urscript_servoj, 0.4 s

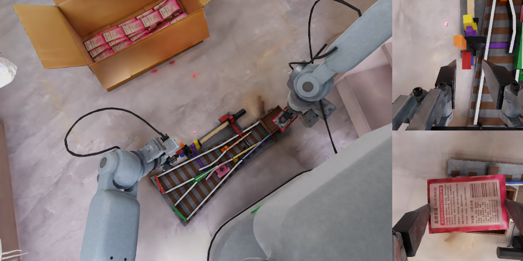R joints 21 49 -119 112 -46 6 -40, 223 -231 117, -5 -3 -100, -20 98 -2, 81. L joints 56 -36 8 -99 2 19 54, 330 165 150, 5 -48 -87, -100 -6 -2, 28. Camera 151 199 1089, 21 -14 -97, -55 -84 0
servoj([0.3718, 0.8514, -2.0693, 1.9570, -0.7985, 0.1077, -0.6939]) # right
rq_move(51) # right
servoj([0.9763, -0.6321, 0.1401, -1.7306, 0.0427, 0.3271, 0.9453]) # left
rq_move(183) # left

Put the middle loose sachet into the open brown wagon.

servoj([0.3521, 0.8477, -2.0288, 1.9423, -0.7527, 0.0599, -0.6991]) # right
rq_move(154) # right
rq_move(184) # left
